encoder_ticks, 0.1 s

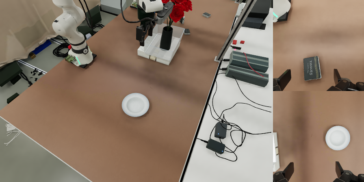R joints 7 4 -13 -93 1 98 -5, 586 -579 426, 3 -1 -100, 0 -100 1, 88. L joints -32 18 -32 -123 17 105 -161, 229 196 118, -10 51 -86, 99 0 -11, 88. Camera 855 -1141 872, -30 50 -81, 87 49 -2
2129,2096,1902,996,2055,3161,1991,88,1680,2257,1684,647,2242,3239,218,88

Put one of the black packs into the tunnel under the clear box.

2129,2096,1902,996,2055,3161,1991,88,1392,2296,1947,681,2175,3259,165,88
